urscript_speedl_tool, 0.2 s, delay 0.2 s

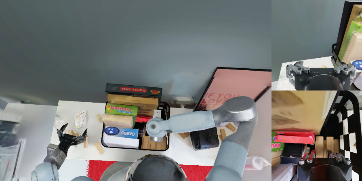R 103 1231 250, 3 98 17, 99 -1 -10, 32. L -298 1064 236, 22 56 80, 97 -1 -26, 104. Camera 1284, 0 93 37, 100 0 0

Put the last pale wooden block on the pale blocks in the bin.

speedl(in_tool([0.044, 0.028, -0.229, -0.02, 0.05, -0.22]), a=5) # right
rq_move(176) # right
speedl(in_tool([0.000, 0.000, 0.000, 0.00, 0.00, 0.00]), a=5) # left
rq_move(0) # left
